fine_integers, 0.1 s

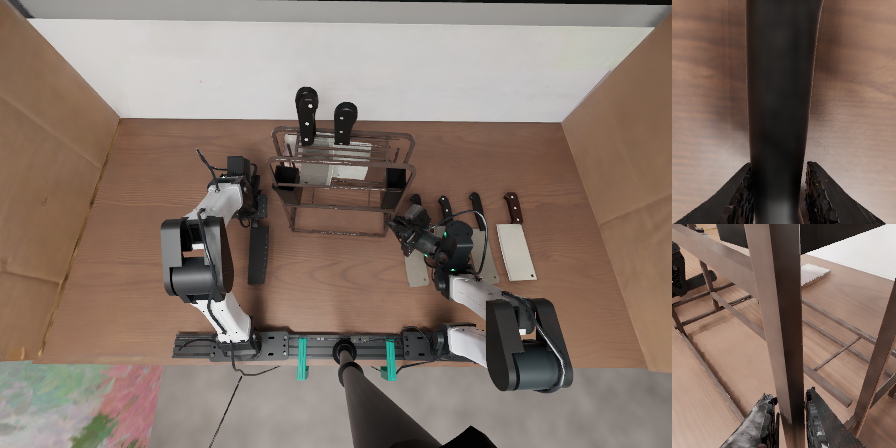R 313 -121 138, 65 72 -26, 74 -67 0, 12. L 380 273 34, 21 0 -98, 3 -100 1, 26. Camera -8 39 895, 38 -1 -93, 0 -100 1
31334,-12112,13786,-19780,-8845,-15141,1151,37992,27341,3408,31209,532,3293,2647

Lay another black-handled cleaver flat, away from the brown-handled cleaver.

31220,-12092,13599,-19875,-8753,-14941,0,36753,27039,1910,31292,677,2506,0
